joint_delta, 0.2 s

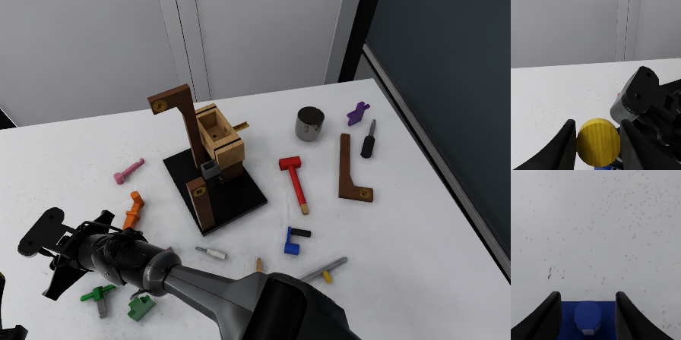R joints 56 142 -117 25 14 -23, 357 264 73, 39 68 -62, 87 -50 1, 34. L joints 1 38 -9 21 -11 -28, 252 287 221, 98 -6 -21, -6 -100 -1, 30. Camera 81 -54 646, 57 -9 -81, -16 -99 0

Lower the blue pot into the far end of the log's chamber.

R500501499492509509499 L500500500500500500470
